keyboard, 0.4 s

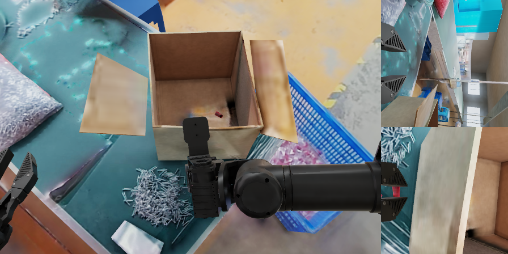R 39 792 265, -2 90 44, 99 -4 13, 18. L -328 625 224, 17 15 97, 98 -2 -17, 40. Camera 863, 1 90 43, 100 -2 0

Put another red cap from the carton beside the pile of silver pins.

R> d1 f36 x13
